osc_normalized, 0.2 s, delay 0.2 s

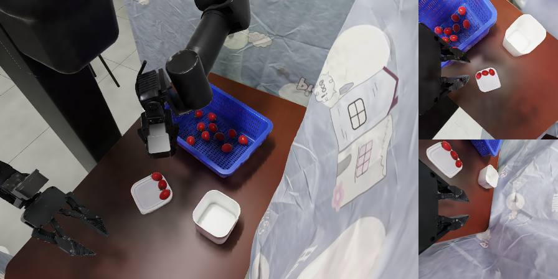R 160 -300 184, 78 0 -63, 10 -99 12, 40. L 133 -8 136, -3 -3 -100, -77 -64 4, 40. Camera 453 -306 803, -27 50 -82, 88 48 0

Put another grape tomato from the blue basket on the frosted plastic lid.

[0.000, 0.000, 0.000, 0.000, 0.000, 0.000, 0.23, 0.000, 0.317, -0.081, -0.028, -0.012, -0.182, 0.21]
